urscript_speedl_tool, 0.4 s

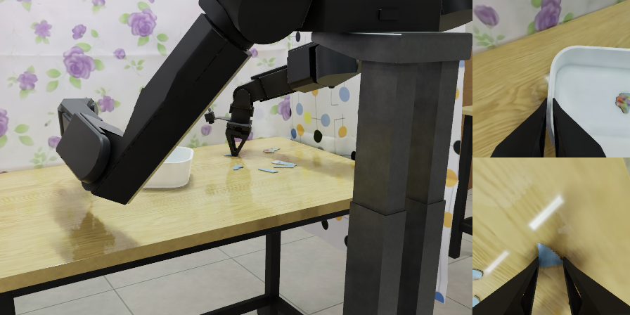R -1 368 1479, -14 99 2, 13 0 99, 39. L -350 319 1197, -6 78 62, 99 0 10, 8. Camera 381, 0 25 97, 100 0 0

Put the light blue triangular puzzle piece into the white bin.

speedl(in_tool([0.018, -0.012, -0.092, 0.01, 0.22, 0.03]), a=5) # right
rq_move(170) # right
speedl(in_tool([0.000, 0.000, 0.000, 0.00, 0.00, 0.00]), a=5) # left
rq_move(248) # left
